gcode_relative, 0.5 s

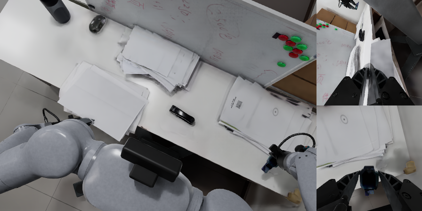R 254 -433 120, 7 -4 -100, -34 -94 1, 44. L 75 299 73, 65 -64 -41, -50 4 -86, 9. Camera 89 -1 1148, 15 7 -99, 43 -90 0

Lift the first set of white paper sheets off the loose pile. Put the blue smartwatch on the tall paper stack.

T1 G91 G1 X14.2 Y52.0 Z5.8 A0.2 B-0.3 C8.4 S33.6
T2 G91 G1 X19.1 Y-0.5 Z39.0 A0.0 B-0.2 C0.0 S0.0
